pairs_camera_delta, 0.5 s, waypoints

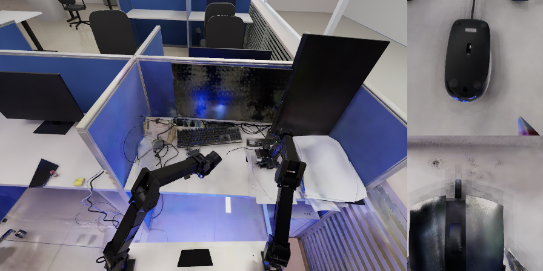R 374 164 1058, -19 67 71, -4 -73 68, 68. L -41 178 952, -25 16 96, 91 -29 29, 88. Camera 893, 3 -69 -72

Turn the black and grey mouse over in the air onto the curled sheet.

R: position x=-2 y=+1 z=-1 rotation rx=-0.4 ry=-0.4 rz=+0.2 grip=-38 | L: position x=-5 y=-2 z=-1 rotation rx=+0.5 ry=-1.3 rz=+0.0
